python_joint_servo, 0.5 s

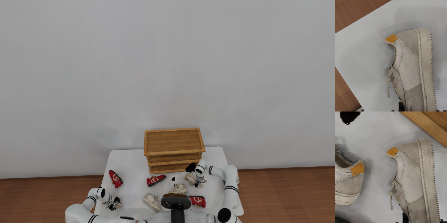R joints 59 83 -156 -74 77 66 17, 320 -236 51, -3 -9 -100, 64 -77 5, 43. L joints -15 -54 142 81 -94 -47 -61, 210 429 52, 1 -10 -100, 85 -53 6, 42. Camera -85 46 1366, 70 -4 -72, -6 -100 -1
right.servo_j([1.024, 1.454, -2.714, -1.290, 1.344, 1.144, 0.302])
right.gripper.move(0.043)
left.servo_j([-0.259, -0.945, 2.478, 1.412, -1.636, -0.816, -1.058])
left.gripper.move(0.042)

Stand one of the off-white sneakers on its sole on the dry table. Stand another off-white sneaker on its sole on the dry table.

right.servo_j([1.072, 1.334, -2.688, -1.383, 1.436, 1.252, 0.105])
right.gripper.move(0.000)
left.servo_j([-0.181, -0.770, 2.445, 1.607, -1.570, -0.737, -0.891])
left.gripper.move(0.000)
